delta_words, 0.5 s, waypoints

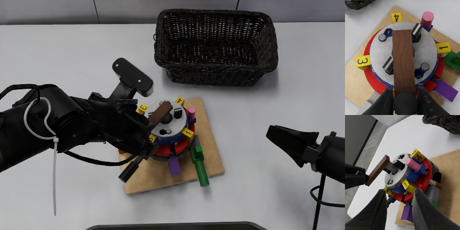R 180 491 246, -78 26 58, 54 74 40, 24. L -48 518 277, 40 82 41, 73 -2 -68, 18. Camera 698, 1 87 50, 100 -1 0

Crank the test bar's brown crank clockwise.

R right 0 tipaway 0 open 1 L left 12 down 1 away 18 tipaway 0 close 18
